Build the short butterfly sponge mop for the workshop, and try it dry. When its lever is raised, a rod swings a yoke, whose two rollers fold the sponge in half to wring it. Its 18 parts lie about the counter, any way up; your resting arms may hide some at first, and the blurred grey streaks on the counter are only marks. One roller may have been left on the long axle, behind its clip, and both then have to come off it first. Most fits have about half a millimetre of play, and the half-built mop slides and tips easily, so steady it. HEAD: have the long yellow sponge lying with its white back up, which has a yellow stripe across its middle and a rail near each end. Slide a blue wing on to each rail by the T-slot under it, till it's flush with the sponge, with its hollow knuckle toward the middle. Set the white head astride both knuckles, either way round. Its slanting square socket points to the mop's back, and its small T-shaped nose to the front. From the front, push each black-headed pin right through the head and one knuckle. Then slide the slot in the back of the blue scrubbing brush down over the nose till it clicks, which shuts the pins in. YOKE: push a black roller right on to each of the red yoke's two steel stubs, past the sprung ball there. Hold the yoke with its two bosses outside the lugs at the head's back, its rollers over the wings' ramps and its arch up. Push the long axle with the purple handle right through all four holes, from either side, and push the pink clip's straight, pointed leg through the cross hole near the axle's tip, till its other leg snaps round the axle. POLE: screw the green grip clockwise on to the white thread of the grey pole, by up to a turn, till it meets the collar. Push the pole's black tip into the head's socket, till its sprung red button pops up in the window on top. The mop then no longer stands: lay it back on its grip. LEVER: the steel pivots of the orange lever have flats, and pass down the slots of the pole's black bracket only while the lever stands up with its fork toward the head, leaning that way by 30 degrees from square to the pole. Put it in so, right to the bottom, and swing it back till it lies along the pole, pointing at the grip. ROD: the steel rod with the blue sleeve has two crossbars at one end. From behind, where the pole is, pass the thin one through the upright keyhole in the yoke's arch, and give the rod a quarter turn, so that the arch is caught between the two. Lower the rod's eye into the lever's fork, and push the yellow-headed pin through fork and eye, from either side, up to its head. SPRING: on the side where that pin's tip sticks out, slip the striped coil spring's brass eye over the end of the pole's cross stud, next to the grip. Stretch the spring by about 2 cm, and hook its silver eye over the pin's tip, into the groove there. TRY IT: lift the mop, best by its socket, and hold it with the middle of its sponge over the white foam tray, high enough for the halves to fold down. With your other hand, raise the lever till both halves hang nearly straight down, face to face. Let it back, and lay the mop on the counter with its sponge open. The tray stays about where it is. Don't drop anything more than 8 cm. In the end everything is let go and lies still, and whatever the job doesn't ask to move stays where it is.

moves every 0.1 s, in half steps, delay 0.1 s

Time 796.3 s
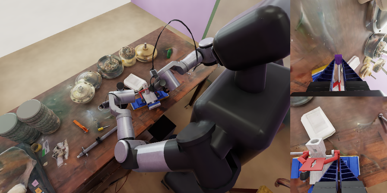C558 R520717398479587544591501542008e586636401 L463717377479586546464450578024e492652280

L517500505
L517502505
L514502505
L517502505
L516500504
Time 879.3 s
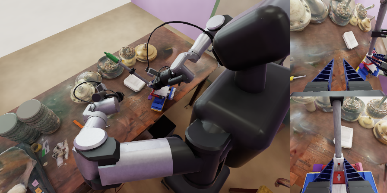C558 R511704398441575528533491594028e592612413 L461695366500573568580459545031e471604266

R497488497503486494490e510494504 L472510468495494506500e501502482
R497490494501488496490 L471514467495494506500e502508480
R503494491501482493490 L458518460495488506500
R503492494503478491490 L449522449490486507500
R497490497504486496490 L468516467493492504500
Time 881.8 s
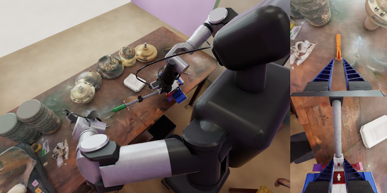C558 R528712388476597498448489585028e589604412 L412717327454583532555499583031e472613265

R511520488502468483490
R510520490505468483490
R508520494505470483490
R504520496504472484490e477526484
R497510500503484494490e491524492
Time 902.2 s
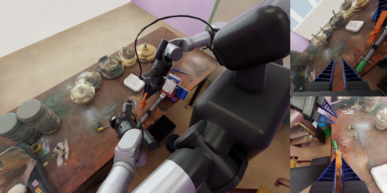C558 R503684357452570447438517577016e597621412 L469680332467559574591540508025e484598229

R538548509515478511490 L493504499484514479500
R534540507509482505490 L484498499488508486500
R526534508507486504490 L487496502493508490500
R522534509510486507490 L494504497490508488500
R523534508509486505490 L487500499491506489500
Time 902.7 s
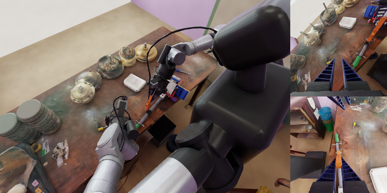C558 R510694359456572446425504566016e602625413 L469682332484571569596526495025e483591231

R517526505506488505490 L492500500494506492500
R511518505503494503490 L490500499496504496500
R506510503 L491504497490508488500
L491506497484514476500
L490506499481516471500
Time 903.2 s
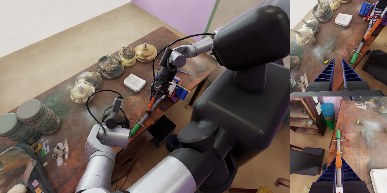C558 R513699360457572446421499561016e604627412 L468683331496577563598517487025e482591234

L493502502479520467500
L492496506479520467500e469542551
L485496508482516472500
L484502502482514475500
L486502500481514474500
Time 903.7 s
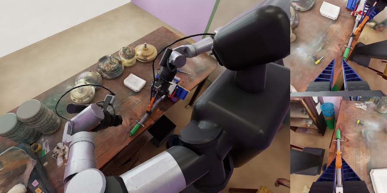C558 R513699360457572446421499561016e604627412 L468685330527585545594485470025e475600245

L489502500481514474500
L489502500482514475500
L489502500490508488500
L489498503
hold
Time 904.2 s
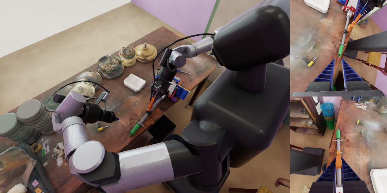C558 R513699360457572446421499561016e604627412 L467686330547583529586464463025e471608262

hold
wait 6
R500504503
R500508506500500497490
R500510503
R501508499
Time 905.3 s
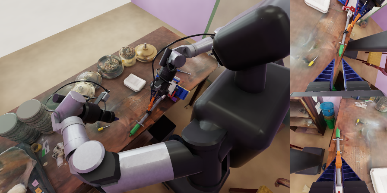C558 R513700361458573446421500561016e604627412 L466686330547583529586464463025e471608262

R500508497
R500510497
R501512499
R501514499
R503514500
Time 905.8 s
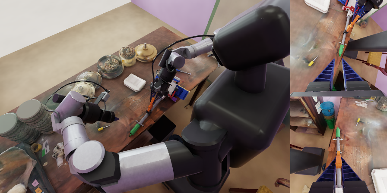C558 R513702361458573446421500561016e604628412 L466686330547583529586464463025e471608262

R503510500
R500510500
R500510500
R501510499
R500500500
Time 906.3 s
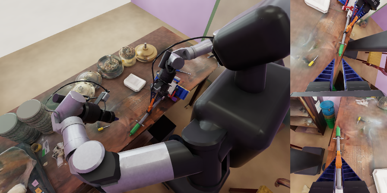C558 R514704361458573446421500561016e603629411 L466686330547583529586464463025e471608262

R500500500
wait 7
R494498495510500490490
R488496489521500478490
R488496486526498478490
R488496486528498479490
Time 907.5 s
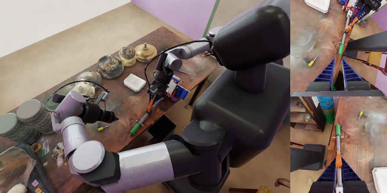C558 R512704359466581453422503562016e595626410 L466686330547583529586464463025e471608262

R490498488526496481490
R491498489521498484490
R493498490518498487490
R494500492517498488490
R493500493517498488490
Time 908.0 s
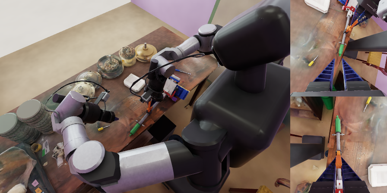C558 R510703356480594471421503562016e578620404 L466686330547583529586464463025e471608262

R491500492518500487490
R494500495512500490490
Re488506489
hold
hold
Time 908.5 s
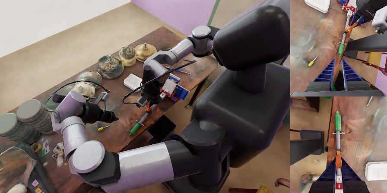C558 R509703355488597481421502562016e569618397 L466686330547583529586464463025e471608262

hold
R490506482500500500509
R478508468
R473514461
R475518468
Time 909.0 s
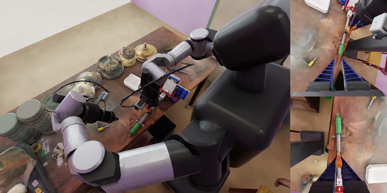C558 R506705351488597481421502562016e567619394 L466686330547583529586464463025e471608262

R478526471
R479530472
R485530478
R490528485
R493526490
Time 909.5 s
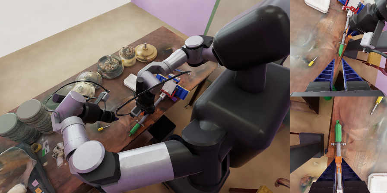C558 R501711344488597481421502562016e562623386 L466686330547583529586464463026e471608262

R497516494
R500514497
R498514496
R500516497
R500516497
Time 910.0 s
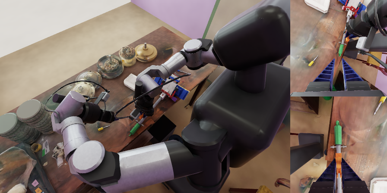C558 R500715343488597481421502562016e561625383 L466686330547583529586464463026e471608262

R500516497
R500514497
R499510499
R500506500
hold
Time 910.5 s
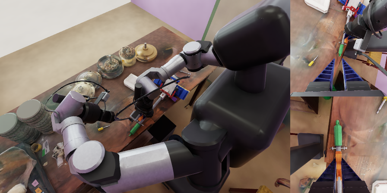C558 R499718342488597481421502562016e560627382 L466686330547583529586464463026e471608262

hold
hold
R500502500500500500514
R501502499500500500514
R500500500499500501508
hold
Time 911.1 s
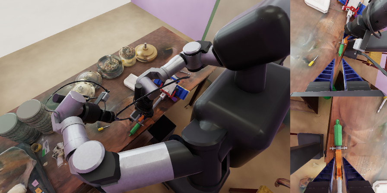C558 R499718342488597481421502562028e561627382 L466686330547583529586464463026e471608262

hold
hold
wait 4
R504468507
R508436515
R504438537500508500500
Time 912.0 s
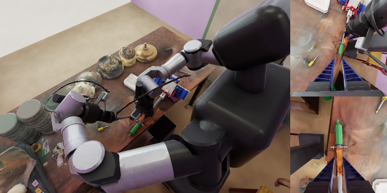C558 R500714344488597480422503562029e562626385 L466686330547583529586464463026e471608262

R503456552500514500500
R505468554500514500500
R506474555499516501500
R511478562497518500500
R514482567499518499500
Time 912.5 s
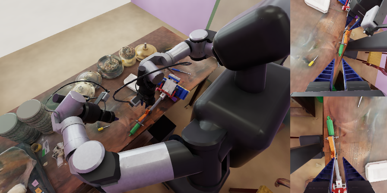C558 R502704357484597481430503572029e567619394 L466686330547583529586464463026e471608262

R510488539500512500500
R514490541500512500500
R520490555497514500500
R522490570497518500500
R515494539499512499500
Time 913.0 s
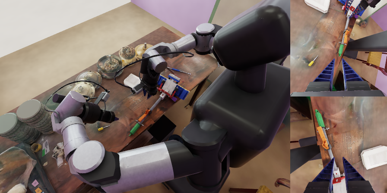C558 R506701372482597483441504581029e575617402 L466686330547583529586464463026e471608262

R517494538500512500500e527508517
R523492552497514500500e539508523
R529494566497518500500
R517496540500512500500
R520498538500512500500
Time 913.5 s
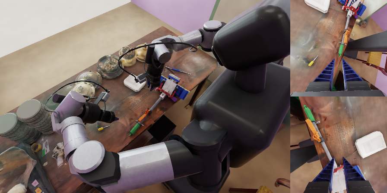C558 R511699386480597484452504588029e585617408 L466686330547583529586464463026e471608262

R527498550497514500500
R535498565499518499500
R521500539500512500500
R522500537499510501500
R531502549497514500500
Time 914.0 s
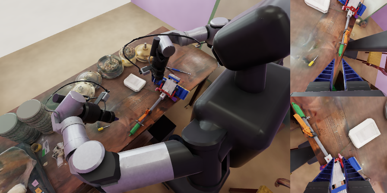C558 R517699397478596486463505593029e593616412 L466686330547583529586464463026e471608262

R539504564499518499500
R524502536499510499500
R527504536500512500500
R535504547499516501500e540508507
R544508561497518500500e546510507
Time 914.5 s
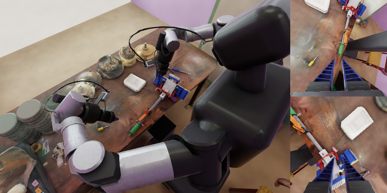C558 R525700410476596488474506596029e601615415 L466686330547583529586464463026e471608262

R527506536497510500500
R528506534499512499500
R535508544499516501500
R547512558500518500500
R531508534499512499500
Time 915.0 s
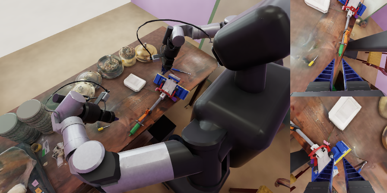C558 R534701422474596490487507599029e611616416 L466686330547583529586464463026e471608262

R529508533499512499500
R540512543499516501500
R551518554499520499500
R534512531499512499500
R532512530499512501500
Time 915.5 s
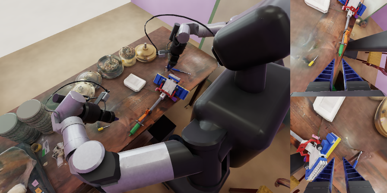C558 R544704433473596492501508600029e618615417 L466686330547583529586464463026e471608262

R542516537499516501500
R555522546499520499500
R533514529497512500500e518512495
R536516529499514499500e521514495
R545524531499518501500
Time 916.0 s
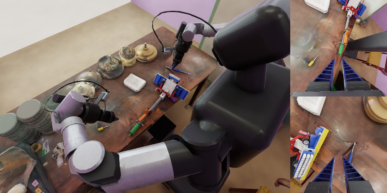C558 R554708442472596495513509599029e624616416 L466686330547583529586464463026e471608262

R552528535497520500500
R538518524499514499500
R527516517500512500500
R529516513500512500500
R532518513499510499500
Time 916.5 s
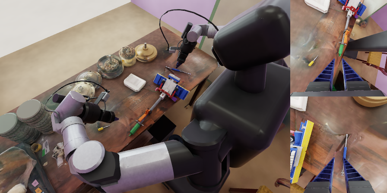C558 R564713448471596498526510596029e629618415 L466686330547583529586464463026e471608262

R523514511499508501500
R517510508499508501500
R516508507
R510506507500504500500
R511506505500506500500
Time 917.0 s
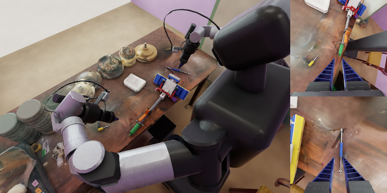C558 R569716450471596499532511594029e631619414 L466686330547583529586464463026e471608262

R511506505
R511508505499504499500
R507506504
R503504500
hold
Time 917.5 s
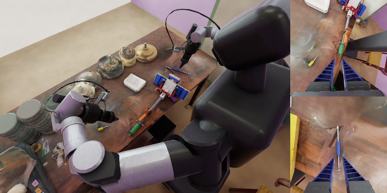C558 R571718452471596500535511593029e632619414 L466686330547583529586464463026e471608262

hold
R498502496
R498502496
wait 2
R496516496500502503500
R494530495
R496532496
R497518500
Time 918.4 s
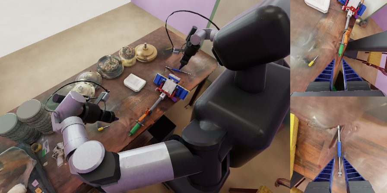C558 R570722451470595500536511593029e631621414 L466686330547583529586464463026e471608262

R499514501
R497516503
R497516500
R496512502
R496512502
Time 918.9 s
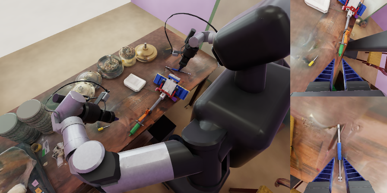C558 R570726451470595500536512593029e629624413 L466686330547583529586464463026e471608262

R496512502
R496510504
R497506503501500501472
R497500503501500501472
R500500500500500500486
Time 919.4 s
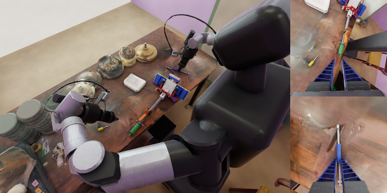C558 R569728451470595500536511593013e628626413 L466686330547583529586464463026e471608262

R501500501500500500490
R501500501500500500490
R501500501500500500490
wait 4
R496476499503498500490
R490452499
R466446498510490504490
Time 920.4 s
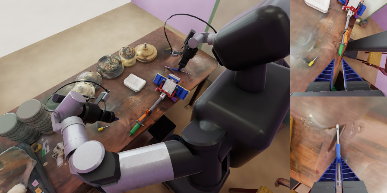C558 R569725451470595501536511593011e629624413 L466686330547583529586464463026e471608262

R445452498517482508490
R445462492517482508490
R447466489517484508490
R440464485519482509490 Le501516496
R446468485517484508490 Le501518496
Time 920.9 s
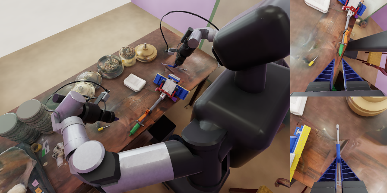C558 R557715449464593510523499597011e630619414 L466686329547583529586464463026e471608262

R446470479517482508490 L504500504
R441470475520480508490
R447474475516484507490
R448478468514484508490
R444478464519480509490
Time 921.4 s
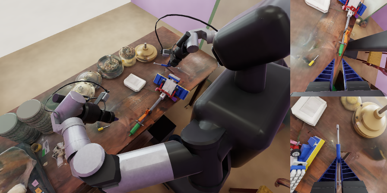C558 R543708445456588519509483598011e629618415 L466686329547583529586464463026e472610261

R449482463514482508490
R451484462514484508490e491524495
R446482458520480508490e490530493 Le503516497
R455486458514484508490 Le503516497
R458488458514484508490 L515500517509504505500
